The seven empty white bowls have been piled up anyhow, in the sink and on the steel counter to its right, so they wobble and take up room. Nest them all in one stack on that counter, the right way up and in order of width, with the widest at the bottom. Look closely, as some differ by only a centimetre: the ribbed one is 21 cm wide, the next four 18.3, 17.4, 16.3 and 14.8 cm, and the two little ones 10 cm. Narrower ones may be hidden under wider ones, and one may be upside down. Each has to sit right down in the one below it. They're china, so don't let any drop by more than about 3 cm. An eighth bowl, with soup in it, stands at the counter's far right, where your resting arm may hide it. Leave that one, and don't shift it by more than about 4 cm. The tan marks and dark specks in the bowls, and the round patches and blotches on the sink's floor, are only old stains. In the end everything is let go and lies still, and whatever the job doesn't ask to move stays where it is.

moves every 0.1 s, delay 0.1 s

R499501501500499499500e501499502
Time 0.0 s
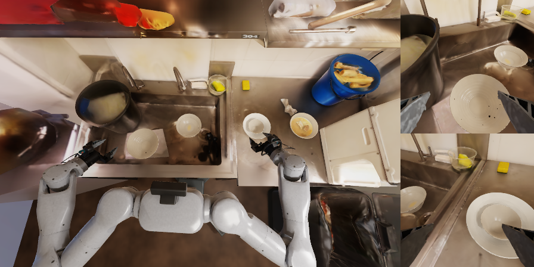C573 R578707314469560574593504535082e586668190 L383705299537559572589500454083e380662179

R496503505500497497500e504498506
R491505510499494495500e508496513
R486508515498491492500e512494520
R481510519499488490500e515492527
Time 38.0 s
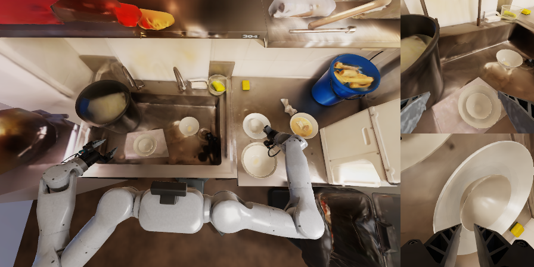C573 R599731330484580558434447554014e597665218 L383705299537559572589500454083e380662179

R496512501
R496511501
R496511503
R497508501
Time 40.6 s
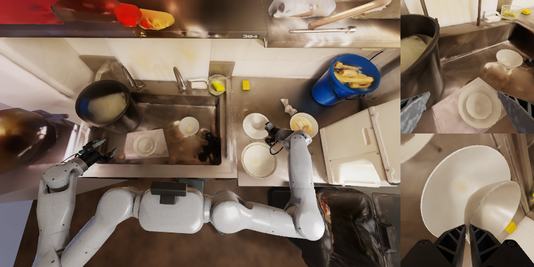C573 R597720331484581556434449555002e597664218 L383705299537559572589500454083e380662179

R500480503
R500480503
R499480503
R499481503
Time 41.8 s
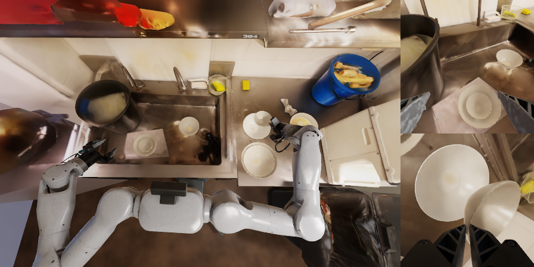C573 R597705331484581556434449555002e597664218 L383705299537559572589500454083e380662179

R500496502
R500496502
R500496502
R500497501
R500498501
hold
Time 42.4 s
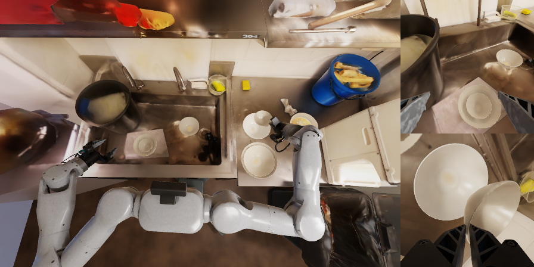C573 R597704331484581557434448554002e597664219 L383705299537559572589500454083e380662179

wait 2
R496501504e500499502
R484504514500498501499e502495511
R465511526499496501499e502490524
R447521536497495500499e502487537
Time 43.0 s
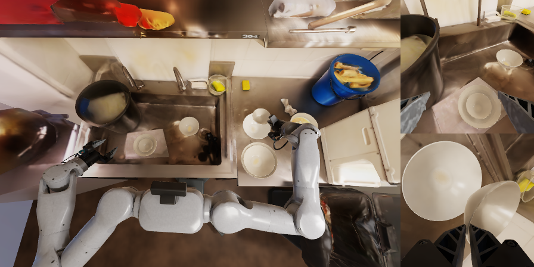C573 R593704336483579558435447553002e597663222 L383705299537559572589500454083e380662179

R429529541497492500499e499485549
R414537540497490500499e495486558
R405544535497490499499e489487564
R396550527497489499499e481490568
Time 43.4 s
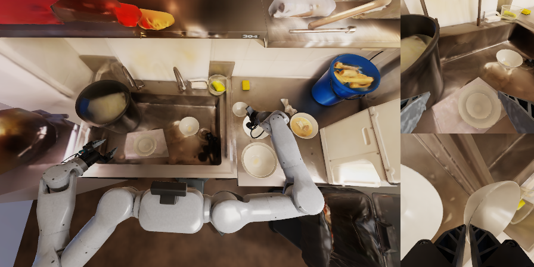C573 R565716352477580555431447549002e595657241 L383705299537559572589500454083e380662179

R392558514497488499499e474495568
R393559502498487499499e468500565
R398558490498487498499e463504560
R406553481499488498499e461508552
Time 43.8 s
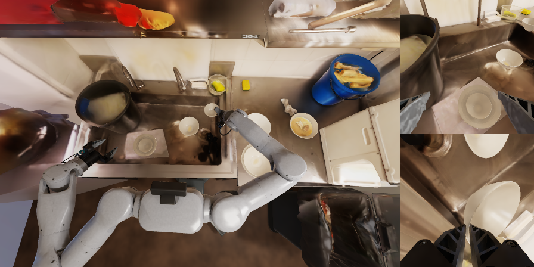C573 R524736359471580552425447540002e585656267 L383705299537559572589500454083e380662179

R417547474500488499499e462509543
R432539472500490500499e466509533
R451529476500492500499e473508523
R470518483500494500499e483506513
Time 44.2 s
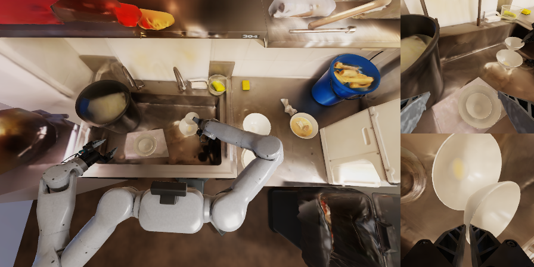C573 R494752351465580549420447529002e571658282 L383705299537559572589500454083e380662179

R488509491e493503505
R497503496
R500502498
R500502498
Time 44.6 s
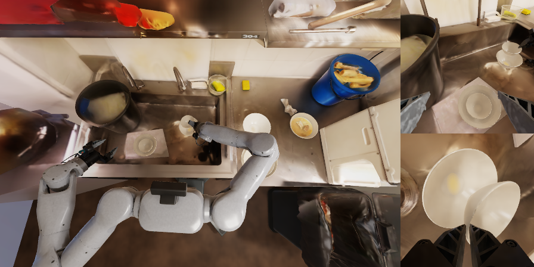C573 R489755348463579548419447526002e568659285 L383705299537559572589500454083e380662179

R500502498
R500502498
R500502498
R500501498
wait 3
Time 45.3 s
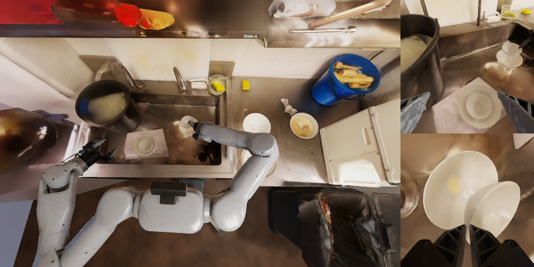C573 R489755348463580548419447526002e568660285 L383705299537559572589500454083e380662179

hold
R500506500
R500512500
R501516500
R501510500
R501510500
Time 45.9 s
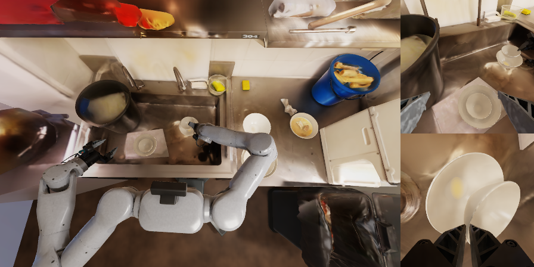C573 R489759347463580547419447526002e567662286 L383705299537559572589500454083e380662179

R501512501
R501515499
R501515499
R501510500
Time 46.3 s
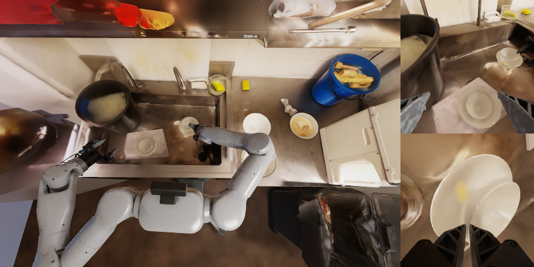C573 R489764347463580548419447526002e566664286 L383705299537559572589500454083e380662179

R501510501
R500512501
R500510500
R500509500
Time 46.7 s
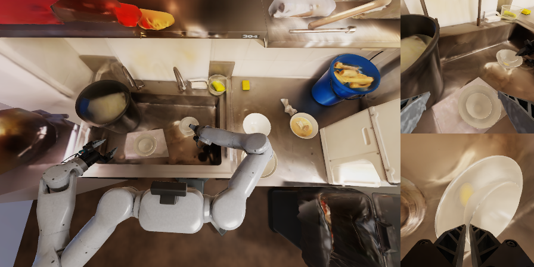C573 R489769347463580547419447526002e565667287 L383705299537559572589500454083e380662179

R500509501
R501507500
R501502501
R499499502500501500514
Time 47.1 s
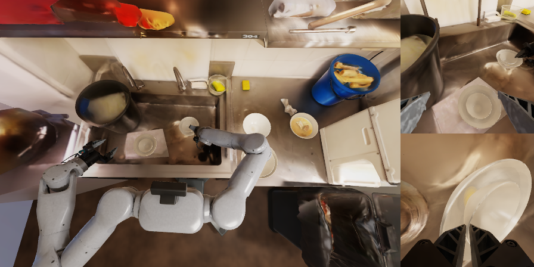C573 R489771347463580547419447526002e564669287 L383705299537559572589500454083e380662179

R498498502500501500513
R498498502500500500509
R499499502
R502494501
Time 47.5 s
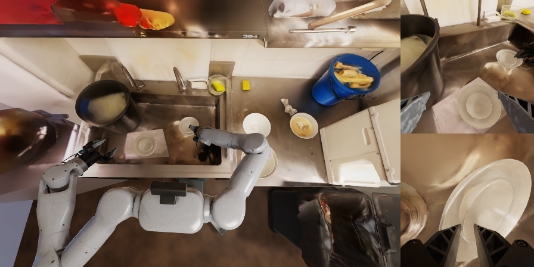C573 R489772347463580547419447526014e564668287 L383705299537559572589500454083e380662179

R505488500
R507485499
R507487500
R505487500
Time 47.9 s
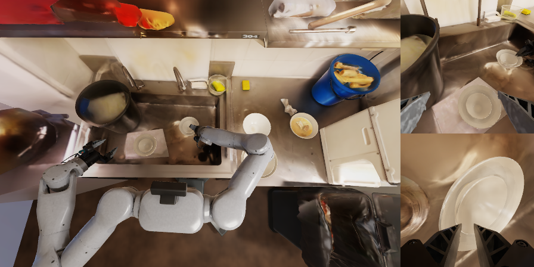C573 R490767347463580547419447526014e566666286 L383705299537559572589500454083e380662179

R504486500
R502484501
R501484502
R501483502
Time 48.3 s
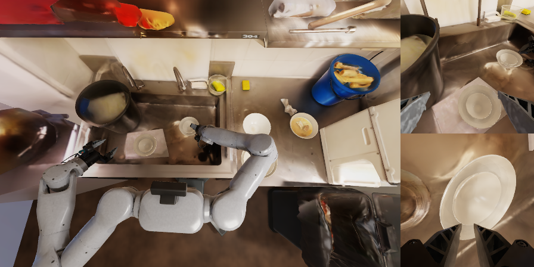C573 R491762346463580547419447526014e568663285 L383705299537559572589500454083e380662179

R501483501
R501483501
R501488502
R500488502
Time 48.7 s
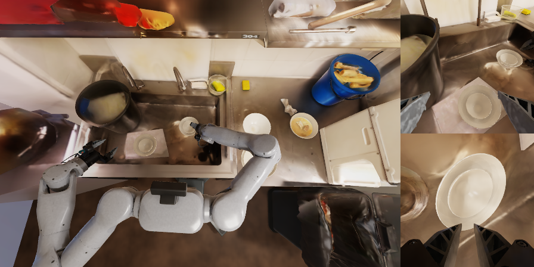C573 R492757346463580547419447526014e570659284 L383705299537559572589500454083e380662179

R500486501
R500483502
R500483502
R500483502
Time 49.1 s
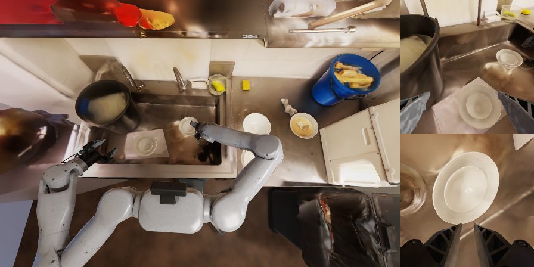C573 R492752346463580547419448526014e571657283 L383705299537559572589500454083e380662179

R500483501
R500483501
R500487502
R500487502
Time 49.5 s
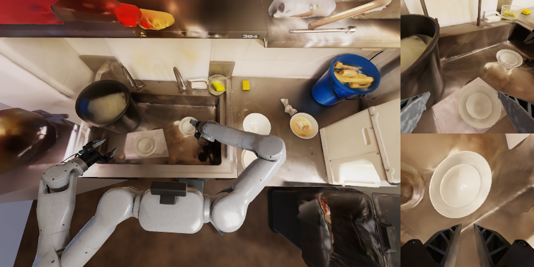C573 R492746346463580547419447526014e573654281 L383705299537559572589500454083e380662179

R500485501
R499483501
R500486502
R500492502
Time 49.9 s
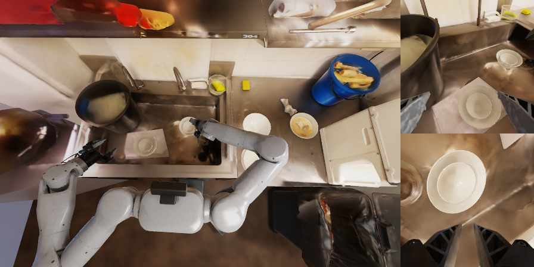C573 R492741346463580547419447526014e573652280 L383705299537559572589500454083e380662179

R500497501
hold
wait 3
R504497503e503500498
R514492509501501502500e509502491
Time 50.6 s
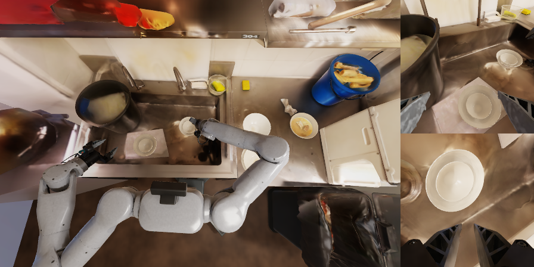C573 R492740346463580547419447526014e575651279 L383705299537559572589500454083e380662179

R531486519503503504500e519504481
R550481526504506505500e526507471
R569478527504507505500e531509461
R587477522504508505500e533511452
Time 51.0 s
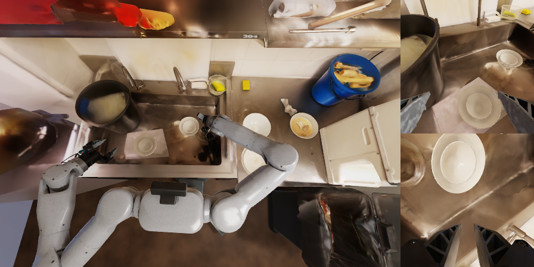C573 R505733353460576551423442526014e582653270 L383705299537559572589500454083e380662179

R604478514504511504500e532512443
R615480501503512503500e528513437
R622483486503512503500e522513432
R623487470502513502500e515513430
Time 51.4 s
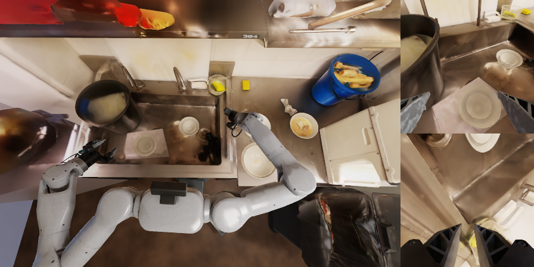C573 R545724357462572559429437531014e594658248 L383705299537559572589500454083e380662179

R618492455500514502500e508512431
R606496445499513502500e501510436
R592500439497512501500e496508443
R573498444498511501500e494508453
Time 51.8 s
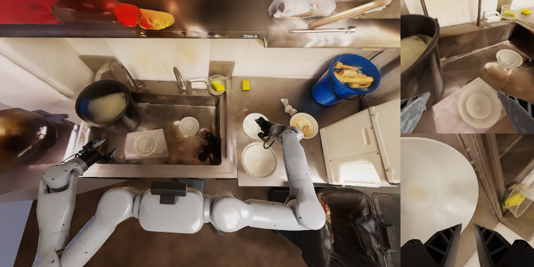C573 R589721339470571563435436541014e597662223 L383705299537559572589500454083e380662179

R552497455499509501500e493505465
R531499472499506501500e495503479
R513500488e498501492
R503500497
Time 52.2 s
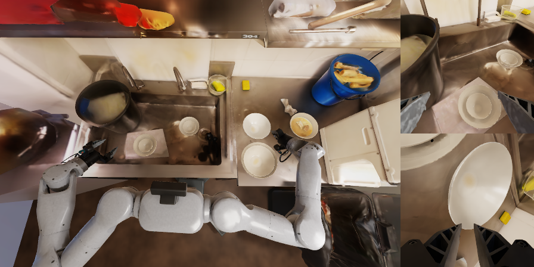C573 R607721324475572564441436549014e595664210 L383705299537559572589500454083e380662179

hold
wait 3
R500507500
R500512500
R499516499
